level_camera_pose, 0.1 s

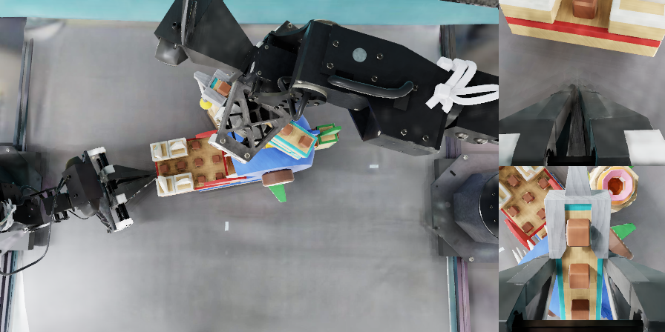R -5 456 136, -27 95 13, 49 2 87, 30. L -196 702 63, 80 50 34, 40 -1 -92, 0. Camera 721, 0 99 12, 100 0 0
R499614284473595513549502587030 L451676266580550534540499408000

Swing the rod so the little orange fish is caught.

R500614286475595518560501580000
